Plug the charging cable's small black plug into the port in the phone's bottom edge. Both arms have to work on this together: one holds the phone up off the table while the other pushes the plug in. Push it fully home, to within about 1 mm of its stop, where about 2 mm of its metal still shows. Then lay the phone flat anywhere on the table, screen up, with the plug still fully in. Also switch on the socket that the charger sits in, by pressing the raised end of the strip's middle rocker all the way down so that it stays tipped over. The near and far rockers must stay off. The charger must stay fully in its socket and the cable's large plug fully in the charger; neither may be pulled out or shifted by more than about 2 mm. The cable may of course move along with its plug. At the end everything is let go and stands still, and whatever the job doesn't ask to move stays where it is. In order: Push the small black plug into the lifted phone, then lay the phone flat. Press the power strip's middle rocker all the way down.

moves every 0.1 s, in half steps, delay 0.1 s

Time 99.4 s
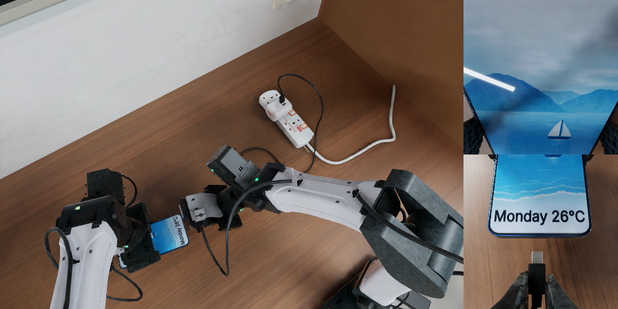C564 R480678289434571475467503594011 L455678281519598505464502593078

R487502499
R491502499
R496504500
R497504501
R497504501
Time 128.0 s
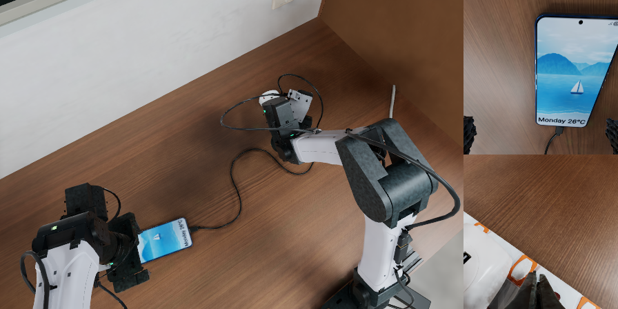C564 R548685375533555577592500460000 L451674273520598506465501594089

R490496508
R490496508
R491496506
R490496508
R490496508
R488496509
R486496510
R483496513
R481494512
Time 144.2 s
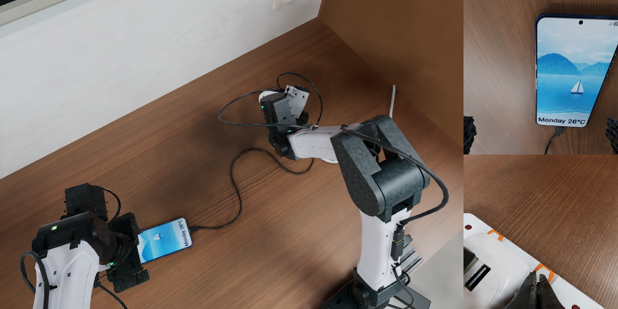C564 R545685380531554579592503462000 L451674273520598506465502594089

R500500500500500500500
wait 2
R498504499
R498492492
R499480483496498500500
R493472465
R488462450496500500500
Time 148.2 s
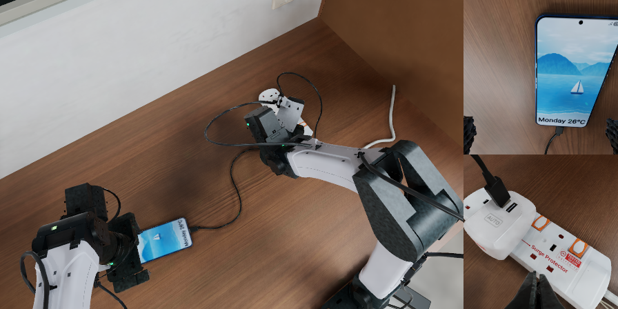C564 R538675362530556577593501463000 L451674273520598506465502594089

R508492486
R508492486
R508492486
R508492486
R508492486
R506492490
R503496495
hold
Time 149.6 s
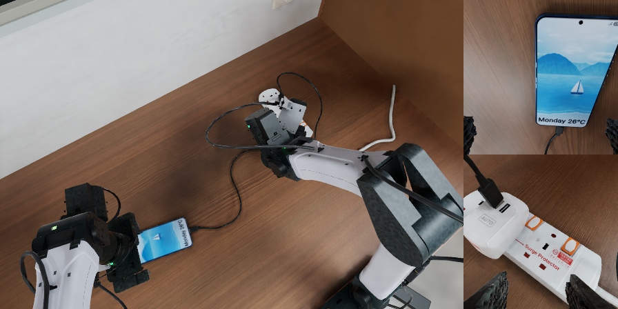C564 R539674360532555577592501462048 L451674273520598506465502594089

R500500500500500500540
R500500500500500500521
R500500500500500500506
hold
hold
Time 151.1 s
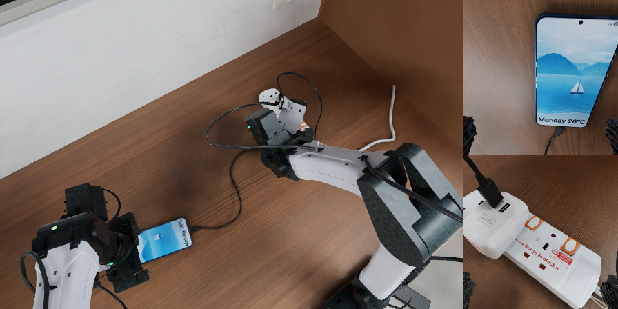C564 R539674360532555577592501462089 L451674273520598506465502594089

done
